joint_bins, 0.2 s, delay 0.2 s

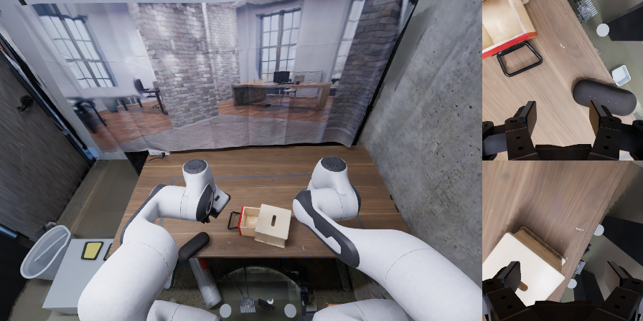R joints 7 -33 0 -153 -1 123 30, 365 -205 273, 4 0 -100, -92 -40 -3, 79. L joints -10 -29 2 -152 1 126 69, 381 191 265, 5 -2 -100, -84 54 -5, 51. Camera -57 46 1089, 66 2 -75, -1 -100 -3

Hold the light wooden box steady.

134 139 127 130 129 137 110 237 120 142 131 134 127 136 152 153
